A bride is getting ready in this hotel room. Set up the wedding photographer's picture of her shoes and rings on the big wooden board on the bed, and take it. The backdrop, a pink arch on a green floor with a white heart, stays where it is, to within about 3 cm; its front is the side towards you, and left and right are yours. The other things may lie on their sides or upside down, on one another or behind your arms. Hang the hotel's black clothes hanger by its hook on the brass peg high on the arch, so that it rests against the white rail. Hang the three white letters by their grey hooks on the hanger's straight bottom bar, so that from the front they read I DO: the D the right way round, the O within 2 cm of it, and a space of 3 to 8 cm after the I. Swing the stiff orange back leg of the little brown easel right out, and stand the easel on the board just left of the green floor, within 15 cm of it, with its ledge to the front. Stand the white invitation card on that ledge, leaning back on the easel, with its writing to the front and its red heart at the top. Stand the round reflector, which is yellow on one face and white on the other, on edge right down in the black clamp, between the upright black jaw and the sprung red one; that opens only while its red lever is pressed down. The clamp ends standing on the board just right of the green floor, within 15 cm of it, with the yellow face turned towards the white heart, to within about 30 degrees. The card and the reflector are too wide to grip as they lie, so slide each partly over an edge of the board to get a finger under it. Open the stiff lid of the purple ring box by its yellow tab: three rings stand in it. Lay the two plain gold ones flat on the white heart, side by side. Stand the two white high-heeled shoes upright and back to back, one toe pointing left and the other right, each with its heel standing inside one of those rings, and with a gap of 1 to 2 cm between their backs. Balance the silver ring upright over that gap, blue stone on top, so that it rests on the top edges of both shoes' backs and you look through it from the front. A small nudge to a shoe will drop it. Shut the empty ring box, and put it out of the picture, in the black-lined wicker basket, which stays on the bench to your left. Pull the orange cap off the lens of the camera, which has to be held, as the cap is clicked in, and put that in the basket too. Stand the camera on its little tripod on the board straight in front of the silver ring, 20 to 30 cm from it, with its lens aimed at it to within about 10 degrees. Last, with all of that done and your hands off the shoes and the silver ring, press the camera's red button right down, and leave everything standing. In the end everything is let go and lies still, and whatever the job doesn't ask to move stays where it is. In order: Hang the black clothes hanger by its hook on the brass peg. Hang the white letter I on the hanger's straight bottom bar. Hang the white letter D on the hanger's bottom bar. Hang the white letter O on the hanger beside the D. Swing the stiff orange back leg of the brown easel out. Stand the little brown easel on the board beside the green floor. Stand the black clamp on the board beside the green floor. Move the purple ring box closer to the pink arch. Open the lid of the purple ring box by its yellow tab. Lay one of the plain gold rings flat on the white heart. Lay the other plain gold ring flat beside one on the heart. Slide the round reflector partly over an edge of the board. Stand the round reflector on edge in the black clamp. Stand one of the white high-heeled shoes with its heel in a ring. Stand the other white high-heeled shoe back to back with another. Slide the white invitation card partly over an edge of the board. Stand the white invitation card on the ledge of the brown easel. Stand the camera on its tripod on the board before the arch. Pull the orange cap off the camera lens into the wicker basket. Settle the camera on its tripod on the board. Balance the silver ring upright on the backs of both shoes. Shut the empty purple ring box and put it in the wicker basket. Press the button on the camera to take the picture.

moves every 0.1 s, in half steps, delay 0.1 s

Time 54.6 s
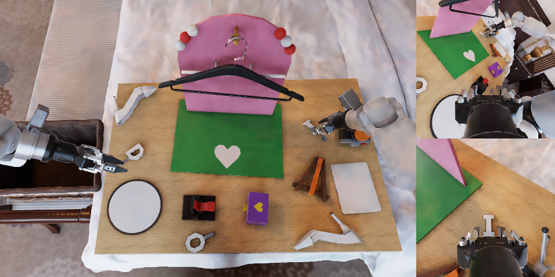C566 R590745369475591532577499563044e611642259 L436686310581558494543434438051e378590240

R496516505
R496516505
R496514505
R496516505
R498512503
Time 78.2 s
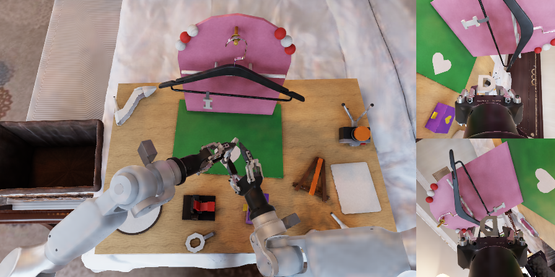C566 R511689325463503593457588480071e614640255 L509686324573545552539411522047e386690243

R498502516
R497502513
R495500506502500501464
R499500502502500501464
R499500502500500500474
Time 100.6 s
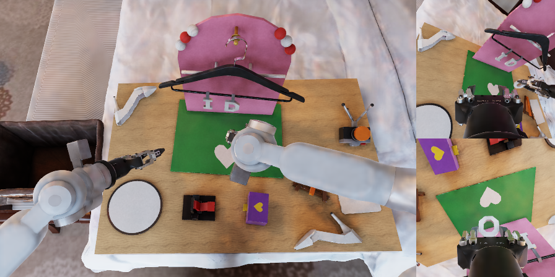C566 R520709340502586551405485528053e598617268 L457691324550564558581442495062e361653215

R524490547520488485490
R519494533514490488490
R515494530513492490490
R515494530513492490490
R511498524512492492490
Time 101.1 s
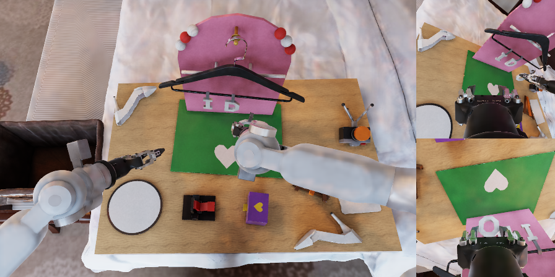C566 R525707350505577563402492518053e597616267 L457691324550564558581442495062e361653215

R509496520511494493490
R506498512507496495490
R504498511505496497490
R503496512505496497490
R506498512507496495490
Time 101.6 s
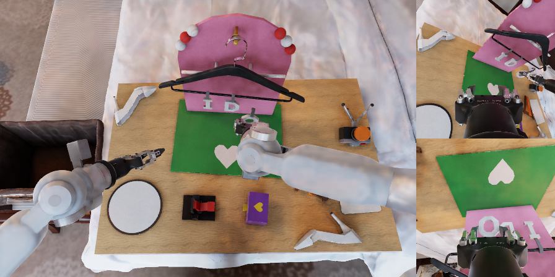C566 R527707354506572569401496513053e597615267 L457691324550564558581442495062e361653215

R506496515507496495490
R506498512507496495490
R503496510e503508500
Re503508500
hold
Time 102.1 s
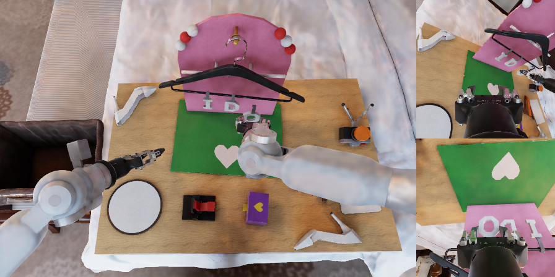C566 R528707357506568573400499510053e597616268 L457691324550564558581442495062e361653215

hold
hold
R504498514
R507498526503502500490
R507498536506502499490
R503502535
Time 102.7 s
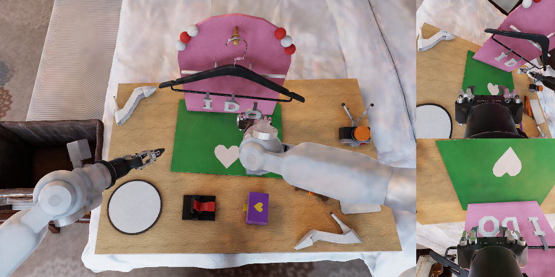C566 R529706361507567573401499511053e597616268 L457691324550564558581442495062e361653215

R503504522
R502502520
R498504522
R499502517
R497506513
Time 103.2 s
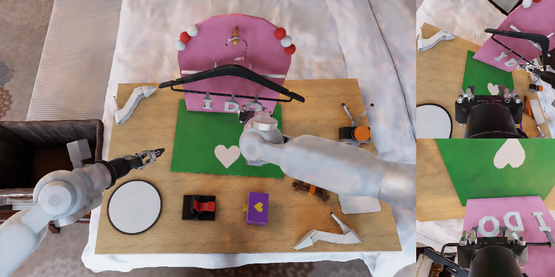C566 R530706367508567574401499511053e595617269 L457691324550564558581442495062e361653215

R496510512
R497510508
R499512502
R498514499
R497516498
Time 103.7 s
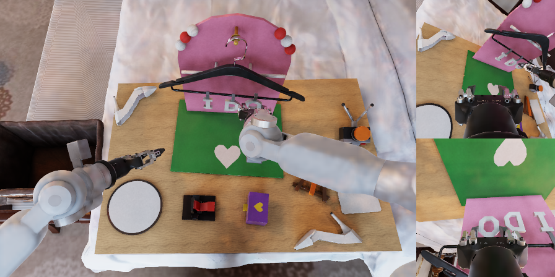C566 R531708369508567574401499511053e594618270 L457691324550564558581442495062e361653215

R496514499
R495512496
R497508498
R496504499
R496502499
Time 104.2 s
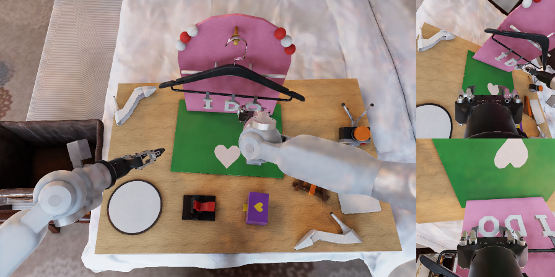C566 R531710369508567574401499511053e594620270 L457691324550564558581442495062e361653215

R496502499
R496502499
R496502499
hold
hold
hold
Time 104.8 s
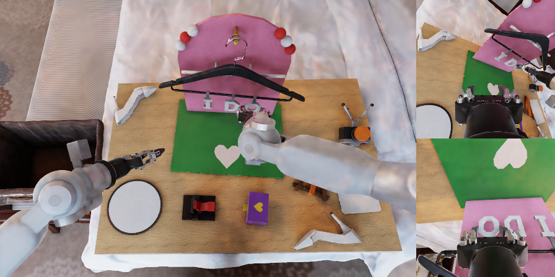C566 R530710369507567574401499511053e594620271 L457691324550564558581442495062e361653215

R500500500501500498514
R500500500501500498509
R501502498500500500506
hold
hold
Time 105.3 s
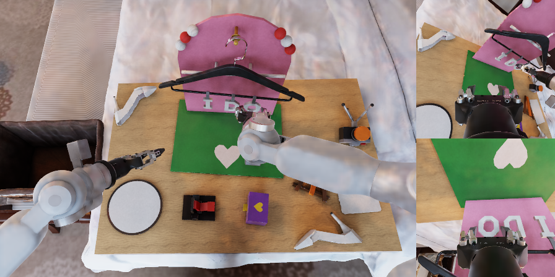C566 R530710369508566574401499511062e594619270 L457691324550564558581442495062e361653215

hold
R500490490
R499480479
R496460463
R493446451
R490444451
R492452455
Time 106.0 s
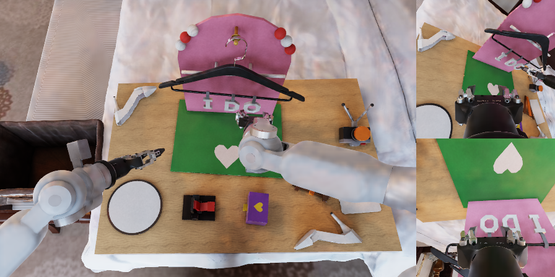C566 R530703360508567574401500511062e597615268 L457691324550564558581442495062e361653215

R496472476
R498488493
R500496500
R500496500
R502496501
R502496501
hold
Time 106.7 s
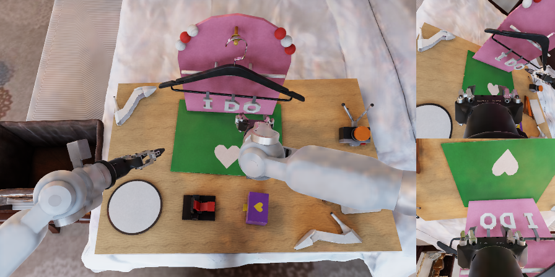C566 R529699356508566574401499511062e599612265 L457691324550564558581442495062e361653215

hold
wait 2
R518502481497504500500
R537504463496508502500
R547508453496508502470
R551514449494508501470
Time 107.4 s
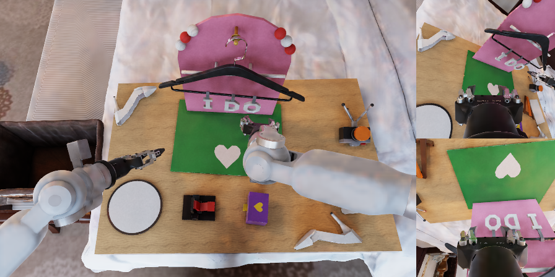C566 R533699351510568573401499514058e602612263 L457691324550564558581442495062e361653215

R547514450494508501479
R546516452496508499495
R550522450496508499500
R551526449494508501500
R532516469
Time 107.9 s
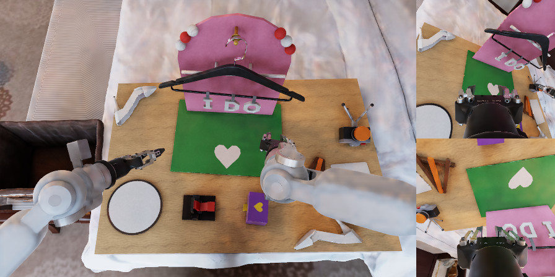C566 R546703339515571569402499522032e611613255 L457691324550564558581442495062e361653215

R529518470497504500500
R540524460497504500500
R550532450496506499500
R530522468
R528524468497504500500
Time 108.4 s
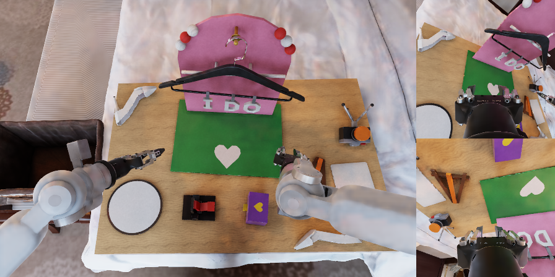C566 R555708329518573566403499526032e618615248 L457691324550564558581442495062e361653215

R540532460496506502500
R548542449494508501500
R528526468496504499500
R526528470494504501500
R537536463496506502500
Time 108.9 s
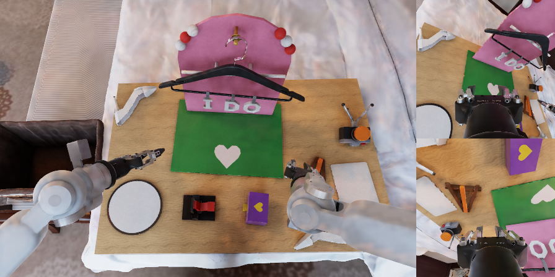C566 R564714321520575563405500531032e623617241 L457691324550564558581442495062e361653215

R546546452494508501500
R526532467
R522530472497504500500
R525532471497504500500
R529538464494504501500
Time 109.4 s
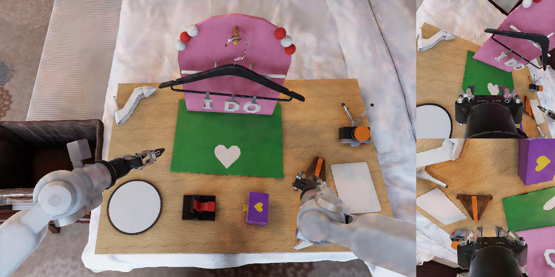C566 R572722313523576560407500536032e627620235 L457691324550564558581442495062e361653215

R523530475497504500500
R514520483
R511518486
R510516487499502502500
R511518486
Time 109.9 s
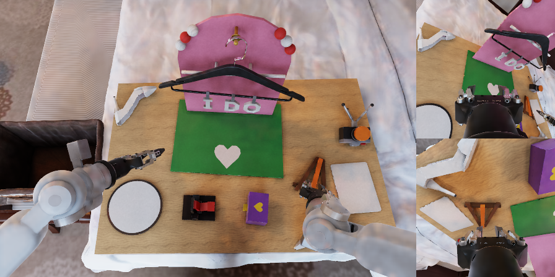C566 R576727308525577559407501538032e629623232 L457691324550564558581442495062e361653215

R507514488
R509514489497502500500
R506514489
R507514491
R509512492
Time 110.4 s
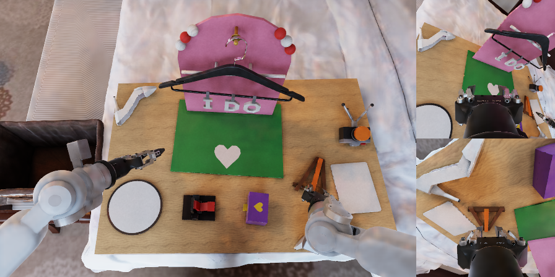C566 R578730306525578557408501539032e630624230 L457691324550564558581442495062e361653215

R505508494
R500504497
R498504499
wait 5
R506520512
R511540524
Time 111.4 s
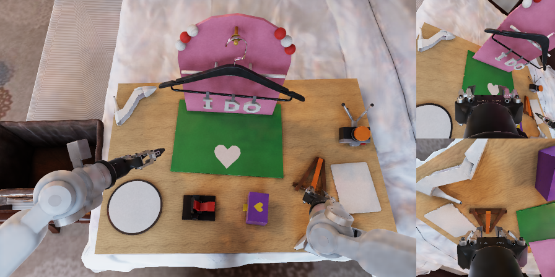C566 R579732305525578557408501539032e630624230 L457691324550564558581442495062e361653215

R512530514
R510526513
R508528519
R511530519
R510524513
